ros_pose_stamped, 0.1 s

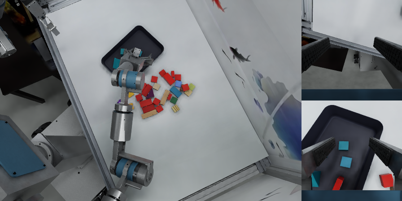R 636 47 60, 55 24 -80, 40 -92 0, 75. L 412 390 159, -1 -1 -100, -5 -100 1, 92. Camera 379 -265 1096, 11 12 -99, 70 -71 0
right_pose: {position: {x: 0.6362, y: 0.0471, z: 0.0604}, orientation: {x: -0.927, y: -0.194, z: -0.313, w: 0.066}}
right_gripper: {position: 0.0752}
left_pose: {position: {x: 0.4115, y: 0.3905, z: 0.1588}, orientation: {x: 1.000, y: -0.026, z: -0.003, w: 0.007}}
left_gripper: {position: 0.0925}

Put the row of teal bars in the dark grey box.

right_pose: {position: {x: 0.6457, y: -0.0447, z: 0.0568}, orientation: {x: -0.959, y: -0.128, z: -0.251, w: 0.032}}
right_gripper: {position: 0.0764}
left_pose: {position: {x: 0.4134, y: 0.3904, z: 0.1605}, orientation: {x: 1.000, y: -0.026, z: -0.003, w: 0.007}}
